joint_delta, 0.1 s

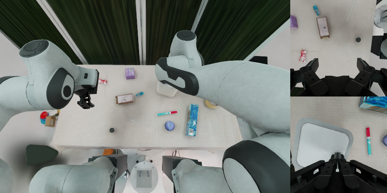R joints 4 2 8 -132 -1 134 58, 504 -138 193, 0 0 -100, -100 0 0, 2. L joints 0 -39 3 -154 -3 116 46, 342 255 299, 2 -7 -100, -100 -5 -2, 85. Camera 109 2 873, 39 1 -92, 3 -100 0

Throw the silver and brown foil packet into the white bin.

R506437506472515463502498 L487539538480457562535500
